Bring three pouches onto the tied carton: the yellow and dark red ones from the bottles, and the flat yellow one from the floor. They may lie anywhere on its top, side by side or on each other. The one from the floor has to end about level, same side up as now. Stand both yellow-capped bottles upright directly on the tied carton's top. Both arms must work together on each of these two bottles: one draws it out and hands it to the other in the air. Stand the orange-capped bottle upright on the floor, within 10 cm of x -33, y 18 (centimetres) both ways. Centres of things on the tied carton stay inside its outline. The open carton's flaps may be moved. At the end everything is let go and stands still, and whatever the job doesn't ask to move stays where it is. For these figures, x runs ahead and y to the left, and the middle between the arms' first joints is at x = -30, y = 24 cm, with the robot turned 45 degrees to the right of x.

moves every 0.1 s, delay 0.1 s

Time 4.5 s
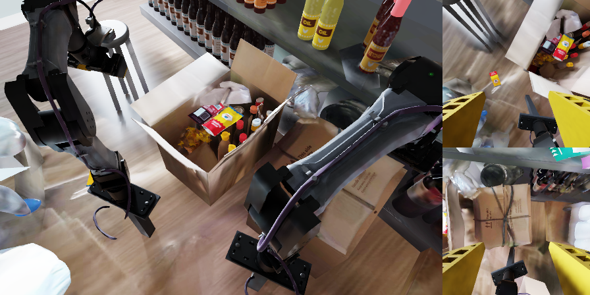C555 R587615330535588531569498427093 L414633409508593537596502474093

R510494481503511499500 L479516505500502497500
R512494481503511498500 L476516506501502497500
R516494477503514498500 L468520506500500497500
R512494485503510498500 L478516505
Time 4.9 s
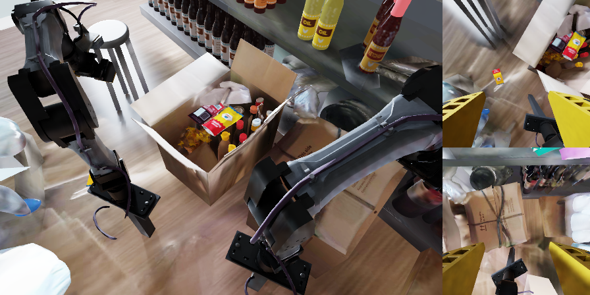C555 R592615323539588527559498419093 L404638409507593535597502477093

R509494490503508498500 L478515506501502498500
R508494493503506498500 L476516506501501498500
R509494492503507499500 L468520505500499497500
R508494495502506499500 L477517504500500497500
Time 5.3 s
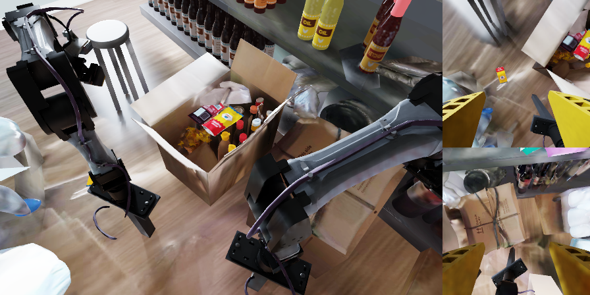C555 R594615319541588525554499416093 L394643410505594534598502481093

R506494498502504499500 L477517505500500497500
R504493500503503498500 L475516505501500497500
R503492500503503497500 L468520505501499497500
R503492500503503497500 L475515505
